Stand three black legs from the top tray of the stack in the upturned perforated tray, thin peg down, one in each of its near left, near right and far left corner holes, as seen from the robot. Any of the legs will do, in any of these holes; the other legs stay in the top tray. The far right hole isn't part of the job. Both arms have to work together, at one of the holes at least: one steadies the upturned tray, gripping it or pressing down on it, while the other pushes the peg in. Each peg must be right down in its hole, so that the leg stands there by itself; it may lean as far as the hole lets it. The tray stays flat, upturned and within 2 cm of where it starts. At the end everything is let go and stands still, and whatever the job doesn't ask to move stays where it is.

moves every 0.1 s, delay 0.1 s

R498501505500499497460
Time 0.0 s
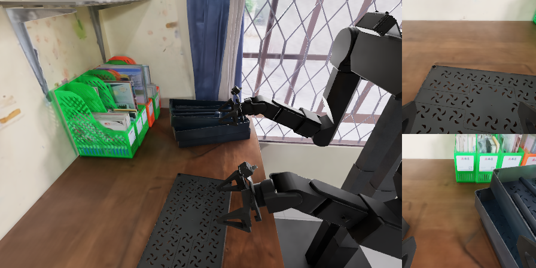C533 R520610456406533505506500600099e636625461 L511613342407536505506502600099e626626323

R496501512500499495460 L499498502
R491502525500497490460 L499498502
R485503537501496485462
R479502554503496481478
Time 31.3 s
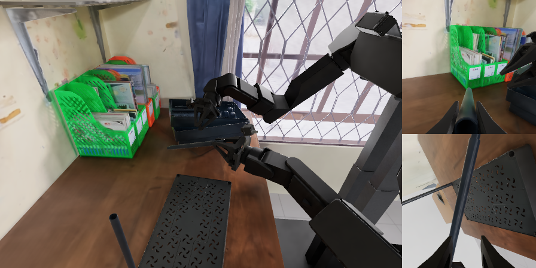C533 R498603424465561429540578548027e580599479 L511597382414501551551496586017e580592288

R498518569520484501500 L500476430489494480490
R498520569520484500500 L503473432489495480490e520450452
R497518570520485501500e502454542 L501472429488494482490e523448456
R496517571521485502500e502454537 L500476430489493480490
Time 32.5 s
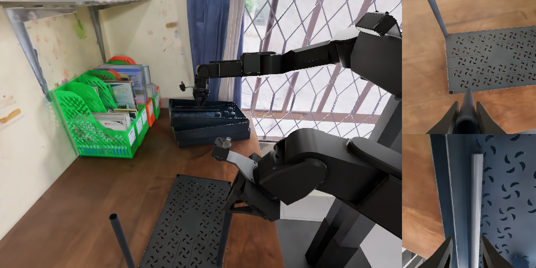C533 R499619491493596473479525595027e580561511 L513583316446582518531499595017e597547256

R498499507e496488501 L502510479498496498490
R497497503e496485502 L504510485498498498490
R499496505 L503507487
R500497505 L503504488498498499490
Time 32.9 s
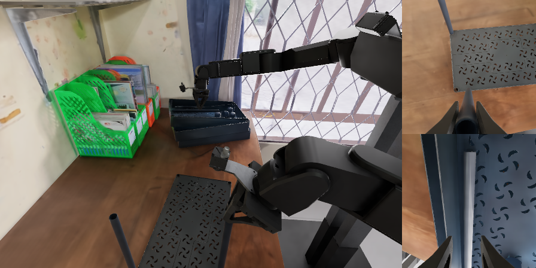C533 R498620492493596474479524595027e579559511 L513585313447583517530499595017e598547256

R500498503 L503503488498497499490
R500499502 L502503489498498499490
L503503490
L503503490
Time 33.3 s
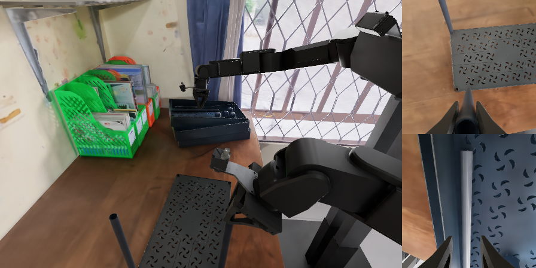C533 R499620493493597475480523595027e579558512 L514586312447583517529500596017e599546255

R499498500 L502502492
L501502496
L500502498
L500501498
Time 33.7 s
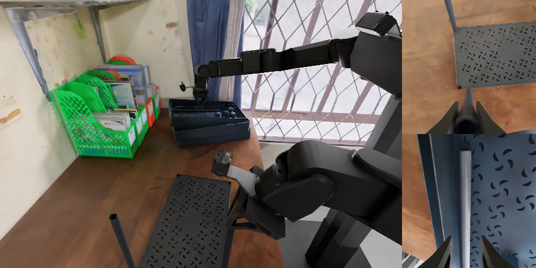C533 R498619493493597475480523595027e579558512 L514586310448584515528500596017e600546255

hold
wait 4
R504503500499500500500 L500500499
R507506500498500500500 L500501498
R519516501495500499500 L498503494
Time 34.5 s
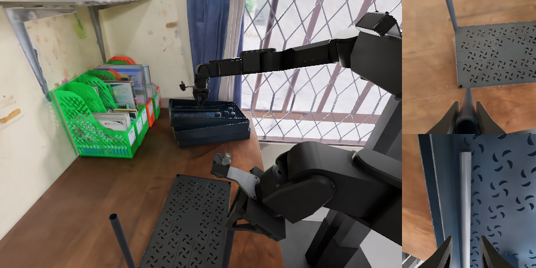C533 R499618493491596474480524595027e581558513 L514586310448584515528501596017e600545255

R528525499493500498500 L497505492
R534536498494499496500e519509510 L497507490
R529534495494499497500e515507507 L497507491
R520528495498498498500 L497507492
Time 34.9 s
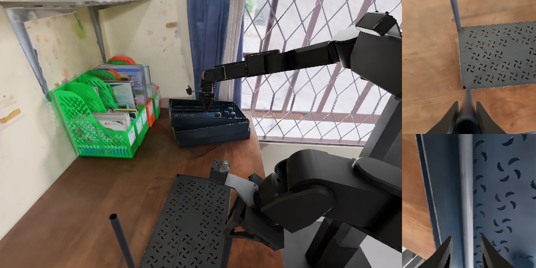C533 R507627494492594466482532593027e586560516 L513588307447584514528501596017e601545255

R514526491497499498500 L496506494
R510521492499499498500 L497505496
R506515493 L498503498
R504511495 L499502501
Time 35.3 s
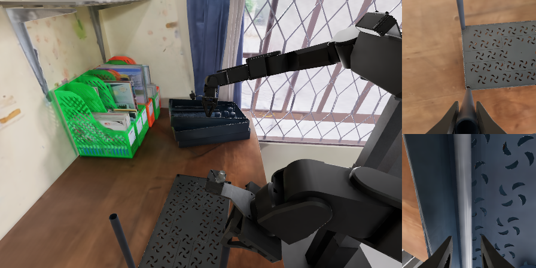C533 R510632493491593464482534592027e588562516 L511590304448584514528501596017e601545255

R505510495 L500501502
R505510495 L500501503
R505510495 L500501503
R505510495 L500501503
R505510495 L500501503
R504508496 L500501502
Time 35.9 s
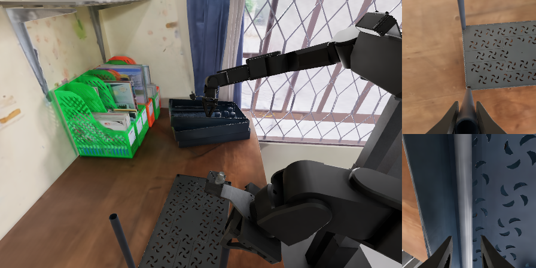C533 R510633492492593463482535592027e588562516 L511590304448584514528501596017e601545255

R502504498 L500501503
L500500502
hold
hold
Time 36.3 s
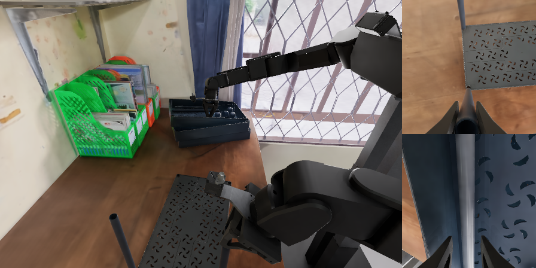C533 R511634491493593464481535592027e588563516 L511590304448584514528501596017e601545255

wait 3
R500502499 L498500501
R500504498 L497501501
R500509496 L496501500
R500513495 L495502500
R501515495 L496503501
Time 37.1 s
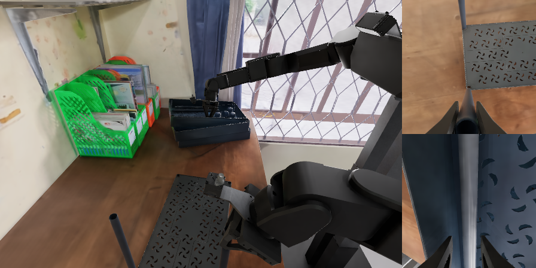C533 R510637489492593463480535592027e587564515 L511590304448584514527501596017e601545255

R501514497 L497505502
R501509499 L498505502
R501506499 L499506502
R501504499 L499508502
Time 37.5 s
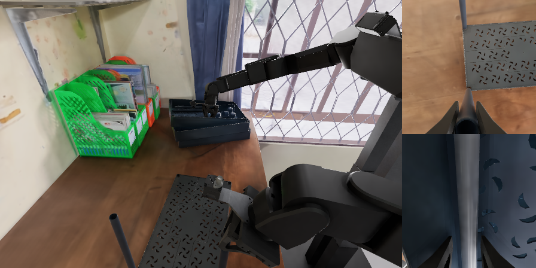C533 R510640489492593464481534592027e586566514 L511591304448584514527501596017e601545255

R501503499 L499509502
R501503499500500499473 L498509502
R501502499500500499473 L499510502
R501501501500500499485 L499510502
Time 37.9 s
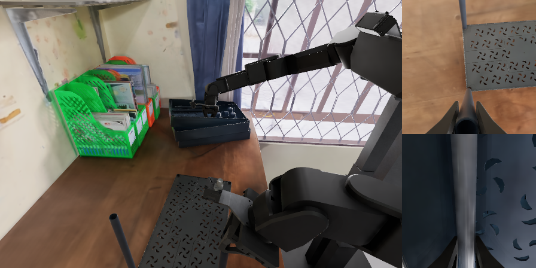C533 R510641488493593464481535592016e586566514 L511592304447584514527501596017e601545255

R500501501500500500485 L500510502
R500501501500500500485 L500510501
L500509501
L500509501
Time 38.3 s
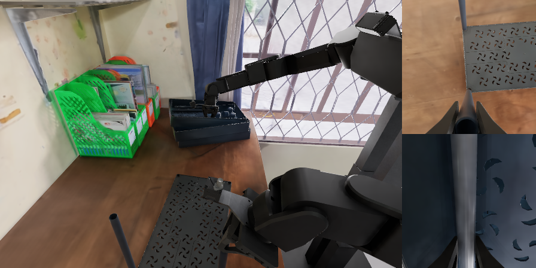C533 R510641488493593463481535592016e586566513 L510592304446583514528501596017e601545255

L500509501
L501509501
L501509501
L501509501
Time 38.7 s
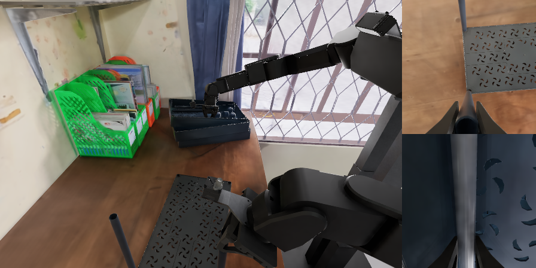C533 R510641488493593463481535592016e586566513 L510592304446583514528501596017e601546255

L501509501
L501509501
L501509501
L501509501
L501509501
L501508501
L501507501
L501505501
L501499501
L501493501
L500488501
L499483501
L500484504
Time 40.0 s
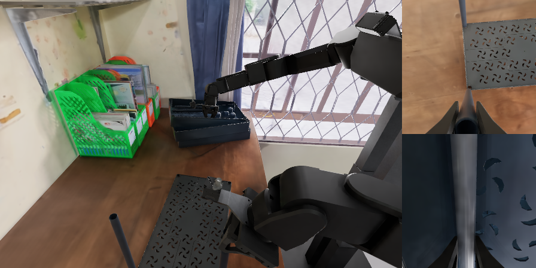C533 R510641488493593463481535592016e586566513 L512592304450585514528501596017e601546255

L499485504
L503486509
L506487511
L507488514501501503490
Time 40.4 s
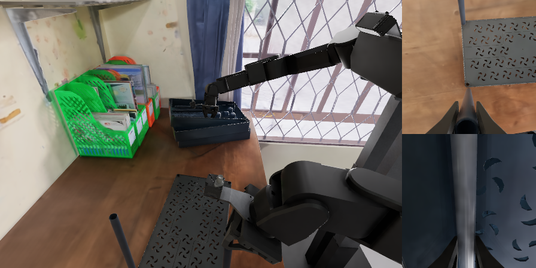C533 R511641488493593463481535592016e586566513 L513591306450585513527501596017e601545255

L507490513
L506492510
L504491507
L501492503
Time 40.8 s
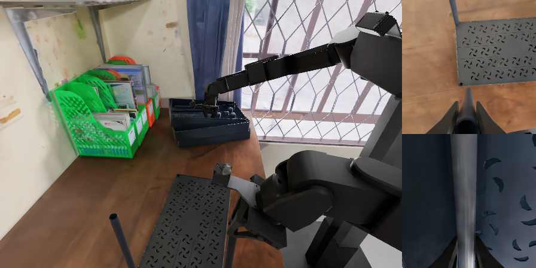C533 R511641488493593463481535592016e586566513 L515590309449585514527500596017e601545255

L500492501
L499493500
L499493501
L499493501
L499493500
L499494500
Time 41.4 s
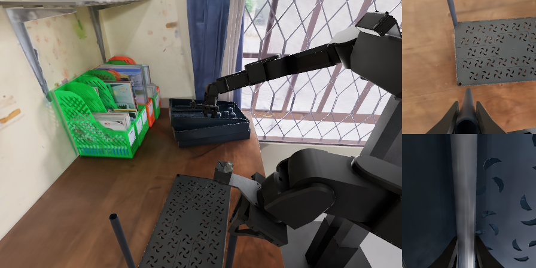C533 R511641488493593463481535592016e586566513 L515589310449585515527500596017e601545255

L499496500
L500497501
L500498500
hold
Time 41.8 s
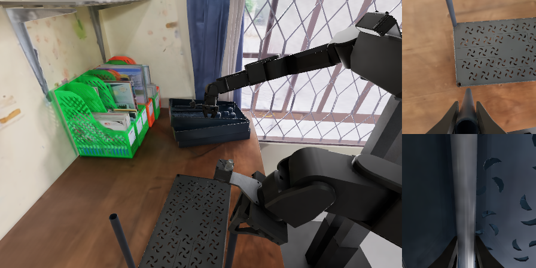C533 R511641488493593463481535592016e586566513 L516589310448584515528500596017e601545255

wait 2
L499500499
L498500498
L497500495
L495499493
L493500490
L492500488
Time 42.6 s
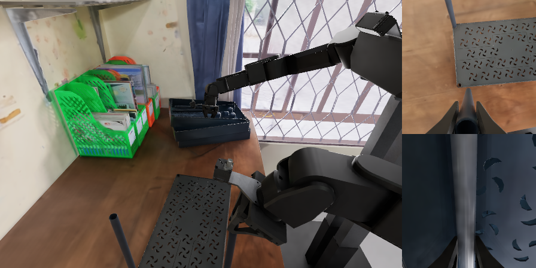C533 R511641488493593463481535592016e586566513 L515589310449584515529500596017e601545255

L492500488
L492500488
L493500490
L493500492
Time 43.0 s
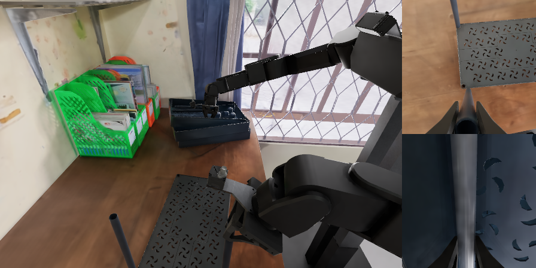C533 R511641488493593463481535592016e586566513 L513590307449585515529500596017e601545255

L495500494
L496500496
L497500497
L498500498
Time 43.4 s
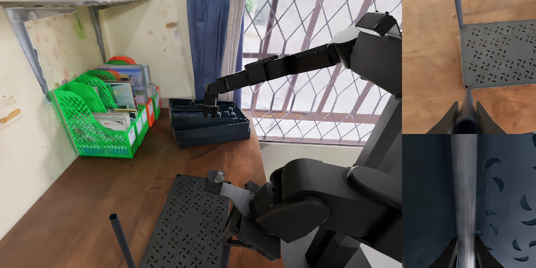C533 R511641488493593463481535592016e586566513 L512590305449585515528500596017e601545255

L498499497
L498499498
L498499498
L499499498
L500500499
hold
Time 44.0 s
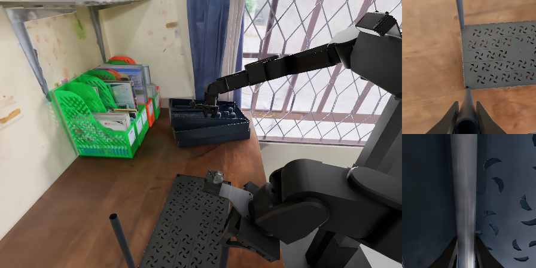C533 R511641488493593463481535592016e586566513 L511590305448584515528500596017e601545255

hold
L499502499
L498503498
L497503497
L497503497
L498504498
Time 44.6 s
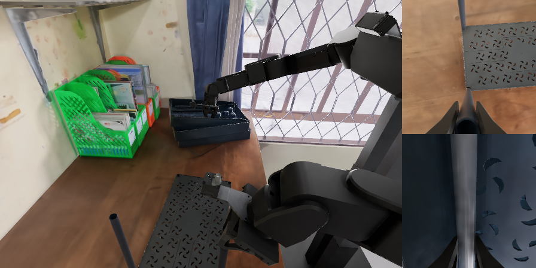C533 R511641488493593463481535592016e586566513 L510590303448584514527500596017e601545255

L499505499
L501506500
L502508501
L502509501
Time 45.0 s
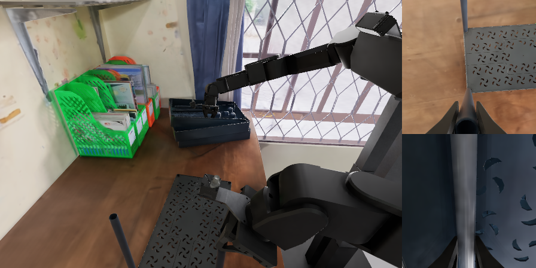C533 R511641488493593463481535592016e586566513 L509590303447583515527500596017e601545255

L502511500
L502513501
L503515501
L503513501
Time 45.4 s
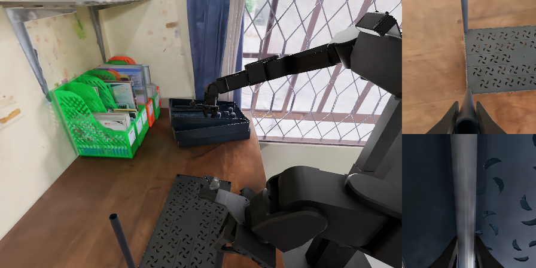C533 R511641488493593463481535592016e586566513 L509591303446583514526500596017e601545255

L503511502
L503509503
L503509503
L503509503
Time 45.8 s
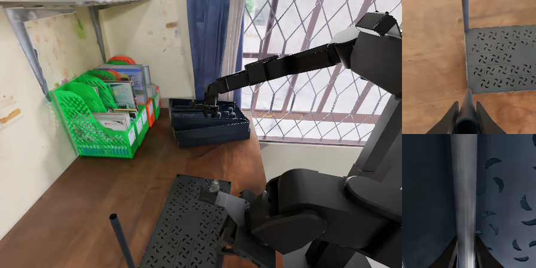C533 R511641488493593463481535592016e586566513 L509592302446583514526501596017e601546255

L503507503
L502505503
L502505503
L502505503
L502504502
L502504502
L502504502
L502504502
L502504502
L502504502
L502504502
L502502502
L502500502
L501494502
L501488502
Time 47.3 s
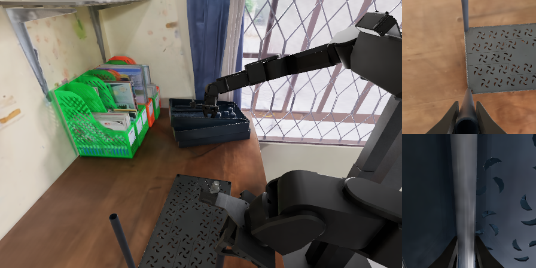C533 R511641488493593463481535592016e586566513 L509592303447584514527501596017e601546255

L500484501
L499481502
L501483504
L503484505
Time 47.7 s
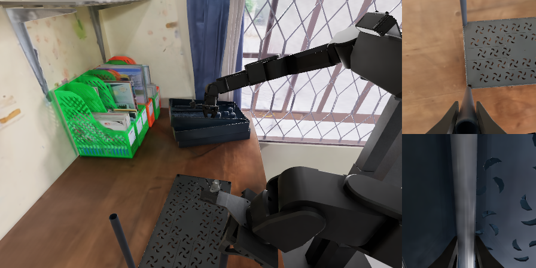C533 R511641488493593463481535592016e586566513 L511592303450585514527500596017e601546255

L507485508
L511487509
L512488509
L511488508
